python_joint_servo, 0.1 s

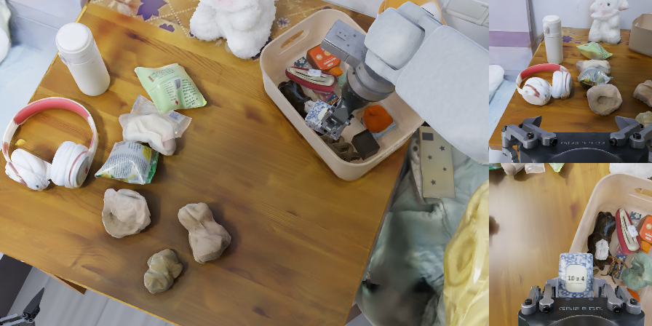R joints -134 -77 56 67 97 -30 -38, 605 -141 163, 8 19 -98, 87 -50 -3, 47. L joints 128 -72 -75 -136 -28 31 30, 302 347 188, 79 -20 -58, -24 -97 0, 102. Camera 148 -17 1156, 35 2 -94, 5 -100 0
right.servo_j([-2.347, -1.352, 0.978, 1.164, 1.697, -0.526, -0.661])
right.gripper.move(0.047)
left.servo_j([2.241, -1.262, -1.307, -2.380, -0.496, 0.546, 0.529])
left.gripper.move(0.102)

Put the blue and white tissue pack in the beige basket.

right.servo_j([-2.373, -1.334, 0.947, 1.118, 1.662, -0.503, -0.702])
right.gripper.move(0.004)
